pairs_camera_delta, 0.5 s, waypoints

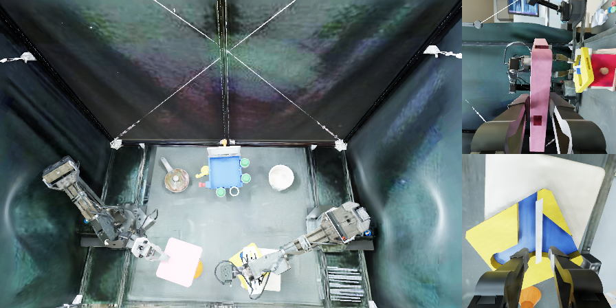R 81 443 994, 0 42 91, 10 90 -42, 22. L -218 363 899, 96 24 -13, 1 43 90, 18. Camera 1241, -1 -41 -91

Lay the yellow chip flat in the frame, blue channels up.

R: position x=+2 y=+8 z=+19 rotation rx=+0.2 ry=+0.4 rz=-0.1 grip=-1 | L: position x=+2 y=+7 z=+1 rotation rx=+1.5 ry=+0.0 rz=+0.5 grip=-14
